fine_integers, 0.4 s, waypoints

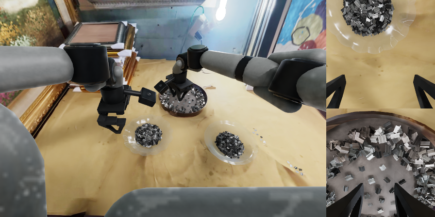R 599 -12 34, 0 0 -100, 82 57 0, 39. L 382 184 138, 2 1 -100, -100 1 -2, 89. Base. Camera 64 59 511, 69 -1 -72, -1 -100 1
59883,-1217,3445,14573,27828,-63,3924,38241,18399,13751,-22005,22144,-86,8907,0,0,0

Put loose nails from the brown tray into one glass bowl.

60062,-1284,1654,14698,27738,-80,4066,38240,18410,13766,-21997,22149,-85,8888,-8,1,-3
